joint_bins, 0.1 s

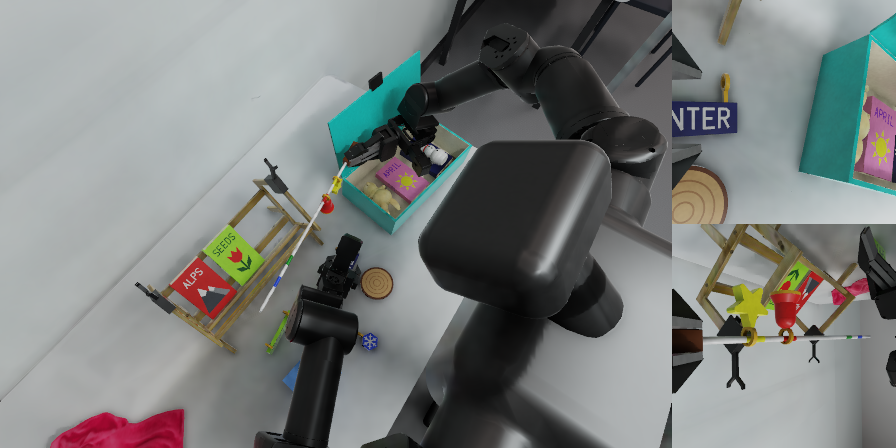R joints 112 -123 -57 -62 41 -34 -70, 431 -278 215, 43 90 0, 0 0 100, 18. L joints -19 28 -65 -111 7 50 -19, 306 -72 79, 20 -62 -76, -98 -20 -9, 49. Camera 135 202 989, 26 -35 -90, -81 -58 0

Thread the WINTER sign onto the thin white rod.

128 128 128 128 128 128 128 0 128 128 128 129 128 128 128 120
